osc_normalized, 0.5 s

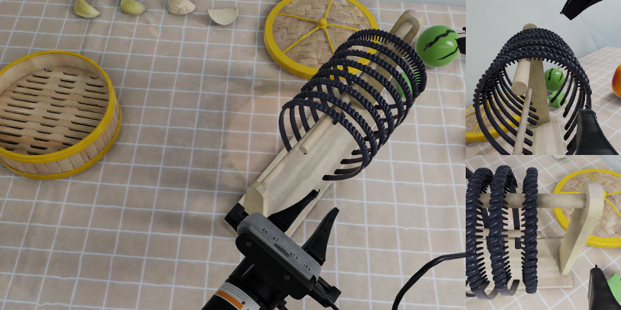R 506 -246 248, 46 65 -61, 84 -55 4, 18. L 263 -66 210, 85 -53 -2, -52 -82 -24, 23. Camera 6 0 753, 50 6 -86, 12 -99 0

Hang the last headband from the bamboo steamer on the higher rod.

done
